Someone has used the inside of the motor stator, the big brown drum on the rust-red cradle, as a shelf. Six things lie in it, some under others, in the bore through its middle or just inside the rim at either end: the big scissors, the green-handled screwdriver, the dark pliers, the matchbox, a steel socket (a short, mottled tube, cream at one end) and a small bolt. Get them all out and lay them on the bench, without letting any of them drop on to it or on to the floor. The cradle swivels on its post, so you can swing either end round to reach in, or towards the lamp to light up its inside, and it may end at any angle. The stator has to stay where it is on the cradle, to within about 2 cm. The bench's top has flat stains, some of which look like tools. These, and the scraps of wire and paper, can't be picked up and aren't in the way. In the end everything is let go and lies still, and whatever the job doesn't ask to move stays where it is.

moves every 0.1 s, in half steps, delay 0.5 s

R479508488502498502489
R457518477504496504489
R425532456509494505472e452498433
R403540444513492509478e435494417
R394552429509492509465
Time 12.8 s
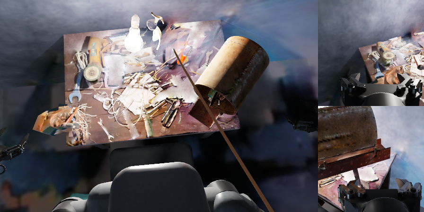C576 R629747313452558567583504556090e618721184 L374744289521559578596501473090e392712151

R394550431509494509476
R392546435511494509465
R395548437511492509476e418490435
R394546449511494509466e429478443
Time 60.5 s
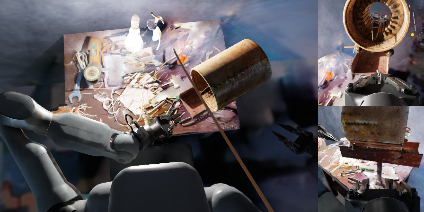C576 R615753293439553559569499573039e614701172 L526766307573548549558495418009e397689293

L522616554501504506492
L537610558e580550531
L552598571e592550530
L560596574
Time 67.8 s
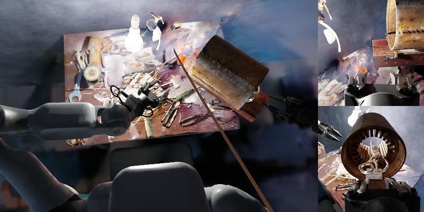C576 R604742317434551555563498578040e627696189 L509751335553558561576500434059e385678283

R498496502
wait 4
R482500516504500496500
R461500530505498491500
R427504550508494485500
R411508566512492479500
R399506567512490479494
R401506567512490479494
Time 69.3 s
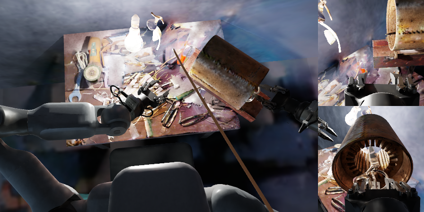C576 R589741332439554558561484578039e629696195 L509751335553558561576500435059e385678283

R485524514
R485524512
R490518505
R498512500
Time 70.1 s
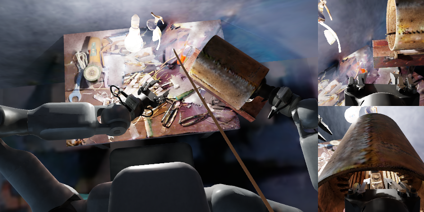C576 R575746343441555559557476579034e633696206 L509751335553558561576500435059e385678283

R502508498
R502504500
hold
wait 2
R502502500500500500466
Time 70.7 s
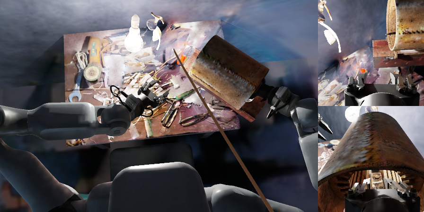C576 R575746343441555559557476579034e634696207 L509751335553558561576500435059e385678283

R500500500500500500466
R500502498500500500474
R500502498500500500474
R500502498498500500474
R503488492
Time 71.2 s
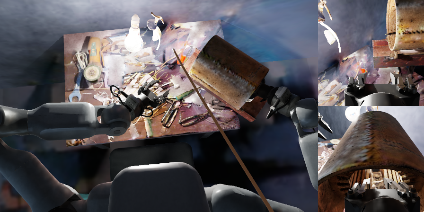C576 R575746343441555559557476579027e634696207 L509751335553558561576500435059e385678283

R506476485496500502490
R517468476493504511490
R527462473488508519490
R523470485493506513490
R512480501
R500486502
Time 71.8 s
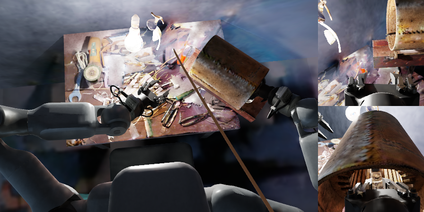C576 R576746341441557557556478580026e633696206 L509751335553558561576500435059e385678283

R498488502
R498488502
R498488502
R498488504
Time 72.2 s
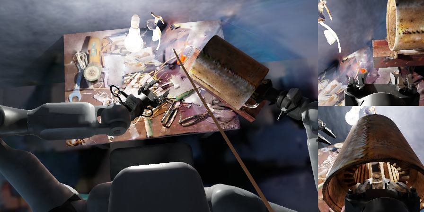C576 R579743337439556556560487579026e632696203 L509751335553558561576500435059e385678283

R498490502
R498494502
R498494500
R498494500
R498494502
R498494502
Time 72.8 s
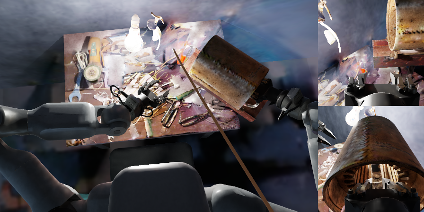C576 R579742337439556556560486579026e632697203 L509751335553558561576500435059e385678283

R498494500
R498494500
R498494500
R498494500
R498496500
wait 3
R518496484498500502490
R538494466496502504490
R578492443495504507490
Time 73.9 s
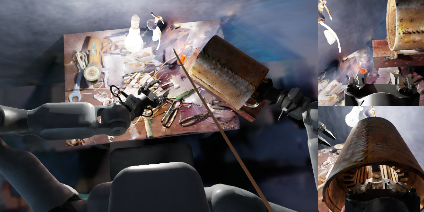C576 R579741337439555556560486579026e632697201 L509751335553558561576500435059e385678283

R600490423493504509490
R614490417491508507490
R612490417491510507490
R603492412495512507490
R600494407496514504490
R591496397498518502490
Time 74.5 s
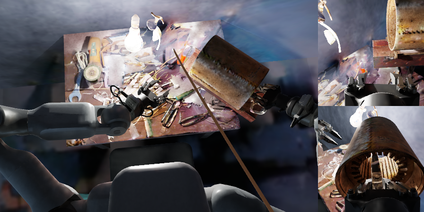C576 R590740326435554553559492580026e629696194 L509751335553558561576500435059e385678283

R587498396500520500490e443466424
R539518395500514500490e437460424
R495540398496508498490
R449556401496500500490
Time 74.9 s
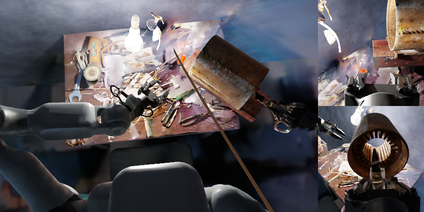C576 R609738308436554554564498577026e622694182 L509751335553558561576500435059e385678283

R431564403498496500490
R423568418496496502490e436464451
R419566436496496502490e446452464
R410566470494498503490
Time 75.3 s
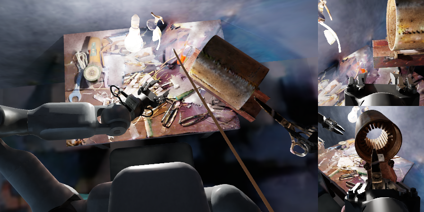C576 R617740289441553560570497571026e611691168 L509751335553558561576500435059e385678283

R407568496
R398566527498500502490
R395564548e513520507
R391562556498500502490e526528515
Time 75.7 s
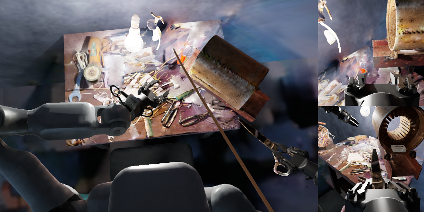C576 R603752274438553558567497574026e599689158 L509751335553558561576500435059e385678283

R387562557498500502490
R386562559
R386560559500498502490
R386560559500498502490
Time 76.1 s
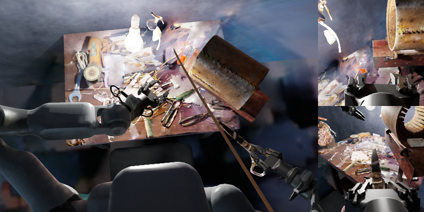C576 R583766281440553560570498572026e598690157 L509751335553558561576500435059e385678283

R384558557
R382558559500496504490
R382556559500498504490e549598583
R384556559e538606590
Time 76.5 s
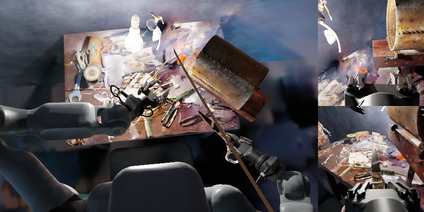C576 R564779294442553562572498569026e606700164 L509751335553558561576500435059e385678283

R386554563502498502490
R388556565
R388556565504498500490
R399562567
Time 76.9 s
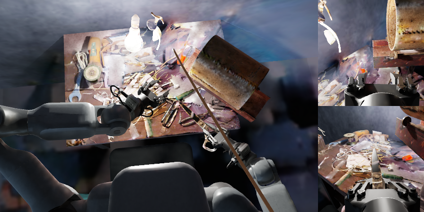C576 R543791306443553562574500568026e614717178 L509751335553558561576500434059e385678283

R405566571
R418576573e396628544
R422580577e379620535
R429580572
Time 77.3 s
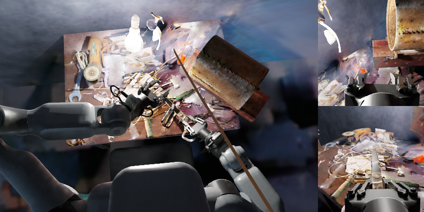C576 R526803317443553563574500567026e614736192 L509751335553558561576500434059e385678283

R433578564
R456558541e420550521
R474538519e431534497
R491528507
